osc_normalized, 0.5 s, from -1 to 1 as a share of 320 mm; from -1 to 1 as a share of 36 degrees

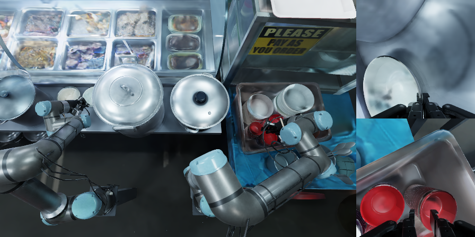R 361 -603 238, 12 29 -95, 35 88 32, 27. L 583 451 54, 40 -28 -87, -71 50 -49, 4. Camera 112 -132 1242, 30 -1 -95, -1 -100 0

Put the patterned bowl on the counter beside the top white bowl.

[0.002, 0.010, -0.029, 0.000, 0.000, 0.000, 1.00, -0.001, 0.000, -0.019, 0.000, 0.000, 0.000, 0.41]
